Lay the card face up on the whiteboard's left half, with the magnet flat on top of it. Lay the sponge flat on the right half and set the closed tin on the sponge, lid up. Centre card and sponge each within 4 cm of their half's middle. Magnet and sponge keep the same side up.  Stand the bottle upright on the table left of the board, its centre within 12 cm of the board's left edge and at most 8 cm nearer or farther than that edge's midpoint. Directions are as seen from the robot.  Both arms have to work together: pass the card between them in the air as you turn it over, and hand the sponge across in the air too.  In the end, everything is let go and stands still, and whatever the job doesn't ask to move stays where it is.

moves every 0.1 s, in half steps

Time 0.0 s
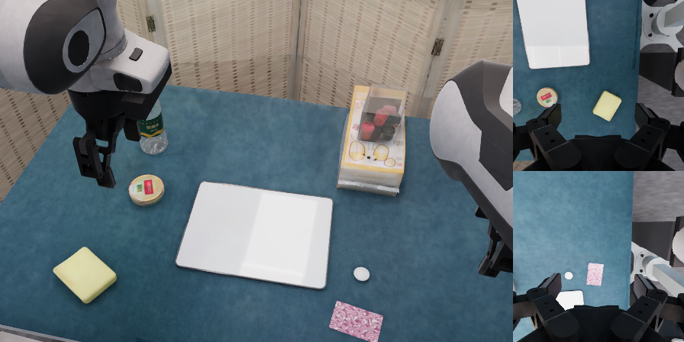C548 R574638342499600498475498403085e546552228 L453633374500600501476501403085e423552258

L486520503497504497500
L472540504496508493500
L461560509495510489500
L459562511495512489500
L467550509496512491500
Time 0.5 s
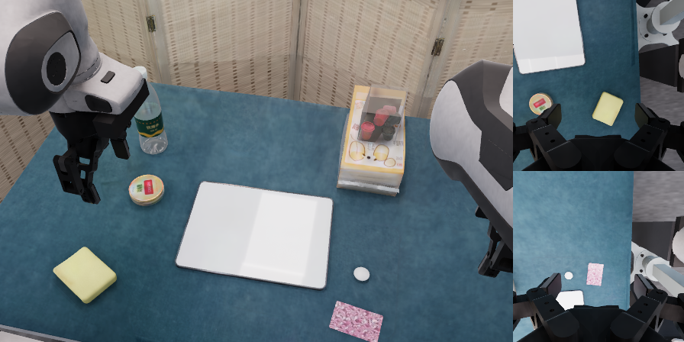C548 R574638342499600498475498403085e546552228 L445644375507600497468500405085e422550262

L465548510496510491500
L463552508496512491500
L459560509494512491500
L459562511494512491500
L461558511494512491500
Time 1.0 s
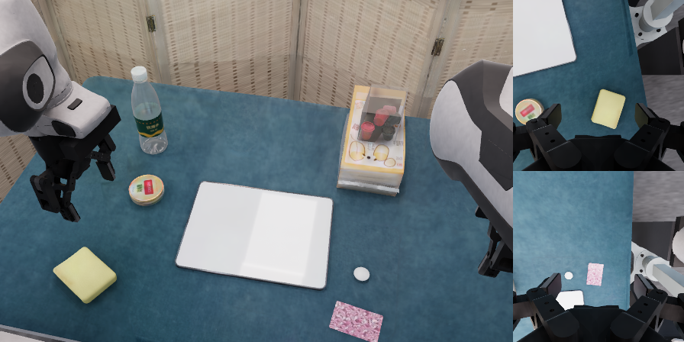C548 R574638342499600498475498403085e546552228 L435658377514599491458498409085e422547274

L461556511495512489500
L461556511495512487500
L464558512495512489500
L464558512493512489500
L464558512493512489500
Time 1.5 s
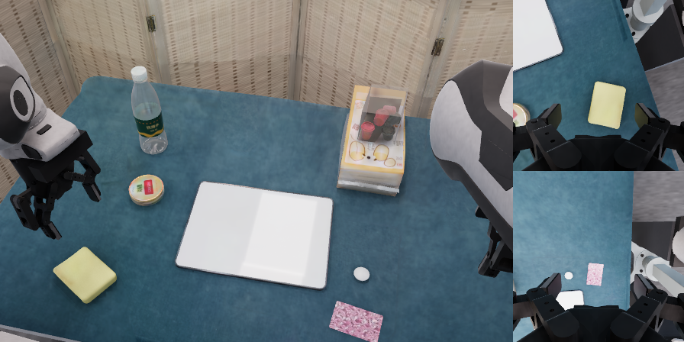C548 R574638342499600498475498403085e546552228 L425673378523596484448498415085e422544291

L461558511493512489500
L459556511495510489500
L466554512496510491500
L470546511496510491500
L475538510496508493500
